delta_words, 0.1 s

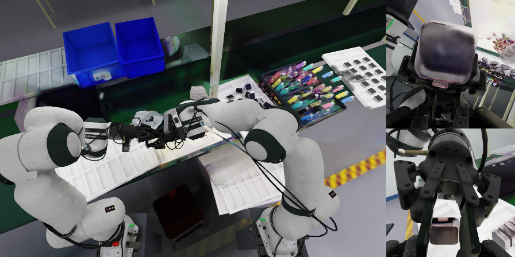R -255 964 497, -93 32 -17, -9 24 97, 47. L -206 914 523, 98 20 5, -13 40 91, 30. Camera 1147, -2 86 51, 100 2 0

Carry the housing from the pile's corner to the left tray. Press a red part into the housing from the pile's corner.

R left 32 down 56 away 9 tipaway 7 cw 4 tipright 3 close 40 L left 21 up 38 near 28 tipnear 1 cw 2 tipleft 5 close 1
